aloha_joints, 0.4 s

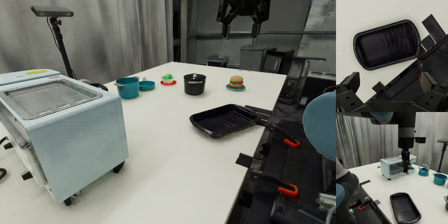R joints -216 -111 117 -96 -91 6, 347 -93 299, 0 -1 -100, -67 -74 1, 85. Camera 187 496 348, 52 -72 -45, -82 -58 -3
[-3.775, -1.945, 2.047, -1.674, -1.584, 0.098, 1.00]

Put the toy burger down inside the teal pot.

[-4.000, -1.664, 1.985, -1.889, -1.584, -0.126, 1.00]
